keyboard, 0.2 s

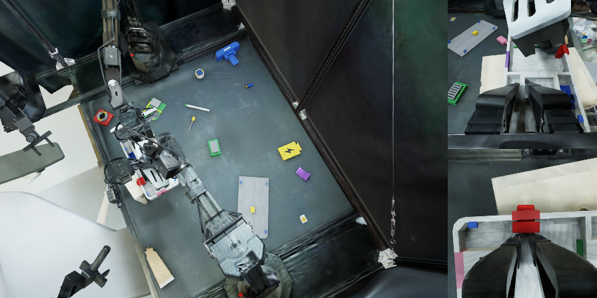R -237 879 181, -41 87 -26, -48 4 88, 6. L -230 875 278, 40 58 -71, -87 0 -49, 7. Camera 1037, 0 95 30, 100 0 0

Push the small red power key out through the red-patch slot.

R> a1 s1 x1 L> x7
